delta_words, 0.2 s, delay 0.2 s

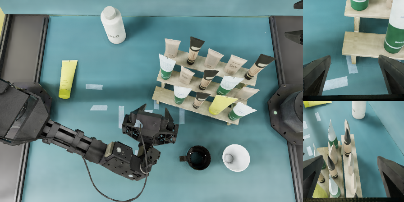R 257 374 258, -79 50 35, 41 0 91, 62. L -8 673 164, 18 49 85, 98 -1 -20, 57. Camera 778, -3 96 27, 100 3 0

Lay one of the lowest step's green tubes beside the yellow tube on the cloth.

R tipaway 0 L right 51 up 12 near 12 tipaway 12 cw 2 tipright 2 close 1
